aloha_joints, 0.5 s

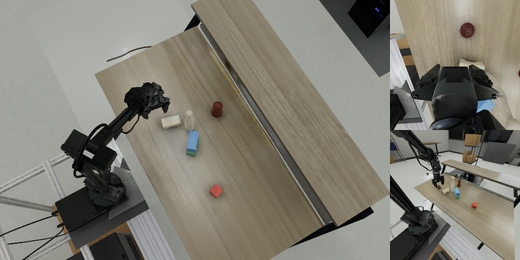R joints 33 2 30 -1 59 -52, 230 144 92, -2 1 -100, 99 -13 -2, 49. Camera 150 -235 1105, 15 25 -96, 87 -49 1
[0.573, 0.043, 0.518, -0.018, 1.027, -0.900, 0.98]

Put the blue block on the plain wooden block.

[0.115, -0.065, 0.559, -0.030, 1.067, -0.900, 1.00]
